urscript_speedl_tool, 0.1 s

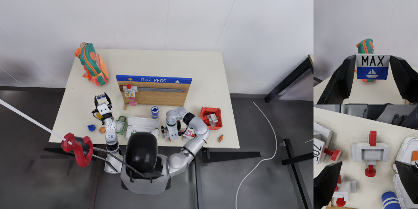R 93 993 328, 5 99 -15, -99 2 -15, 79. L -297 811 466, -37 -23 90, 92 0 38, 47. Camera 1069, 1 89 46, 100 -1 0

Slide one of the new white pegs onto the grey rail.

speedl(in_tool([0.000, 0.000, 0.000, 0.00, 0.00, 0.00]), a=5) # right
rq_move(2) # right
speedl(in_tool([0.000, 0.000, 0.000, 0.00, 0.00, 0.00]), a=5) # left
rq_move(248) # left
